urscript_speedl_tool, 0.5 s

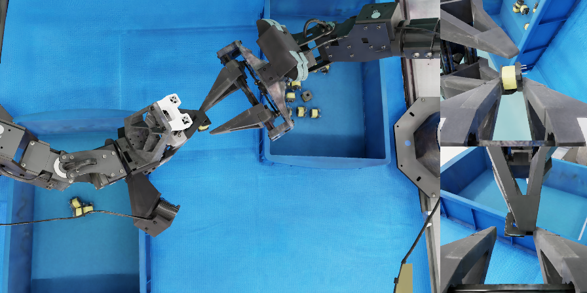R 9 582 164, -83 25 -50, -52 1 86, 30. L -13 581 160, 74 50 44, -44 86 -25, 14. Camera 802, 4 98 21, 100 -4 0

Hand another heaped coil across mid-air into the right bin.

speedl(in_tool([-0.001, -0.001, 0.000, 0.01, 0.01, 0.01]), a=5) # right
rq_move(255) # right
speedl(in_tool([0.000, 0.000, 0.000, 0.00, 0.00, 0.00]), a=5) # left
rq_move(255) # left
